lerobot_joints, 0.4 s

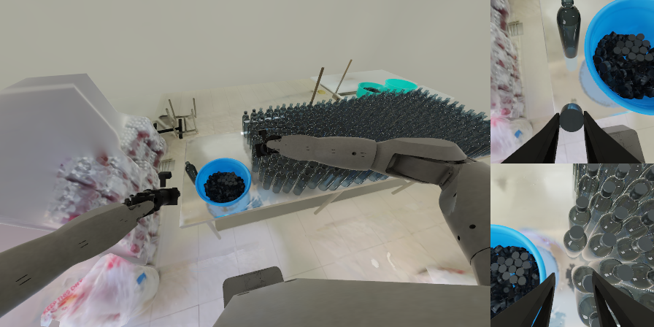R joints -71 -45 92 96 -116 -20 -53, 693 -150 287, 61 2 -79, 3 -100 1, 44. L joints 57 77 -86 -118 100 24 -36, 528 314 266, 58 -9 -81, -17 -99 -1, 27. Torso joints -41. Base. Head -11 51. Camera 168 46 853, 62 -12 -77, -20 -98 -1
{"right_j1.pos": -71.3, "right_j2.pos": -45.3, "right_j3.pos": 92.1, "right_j4.pos": 95.6, "right_j5.pos": -115.5, "right_j6.pos": -20.3, "right_j7.pos": -53.1, "right_grip.pos": 49, "left_j1.pos": 57.4, "left_j2.pos": 76.6, "left_j3.pos": -86.3, "left_j4.pos": -117.8, "left_j5.pos": 99.7, "left_j6.pos": 24.2, "left_j7.pos": -36.4, "left_grip.pos": 30, "t1.pos": -41.3, "forward.pos": 0.0, "left.pos": 0.0, "turn_left.pos": 0.0, "pan.pos": -11.3, "tilt.pos": 50.5}

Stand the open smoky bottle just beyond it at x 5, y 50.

{"right_j1.pos": -71.4, "right_j2.pos": -50.8, "right_j3.pos": 92.1, "right_j4.pos": 97.3, "right_j5.pos": -116.0, "right_j6.pos": -19.4, "right_j7.pos": -52.6, "right_grip.pos": 50, "left_j1.pos": 57.4, "left_j2.pos": 76.6, "left_j3.pos": -86.3, "left_j4.pos": -117.8, "left_j5.pos": 99.7, "left_j6.pos": 24.2, "left_j7.pos": -36.4, "left_grip.pos": 16, "t1.pos": -41.3, "forward.pos": 0.0, "left.pos": 0.0, "turn_left.pos": 0.0, "pan.pos": -11.3, "tilt.pos": 50.5}
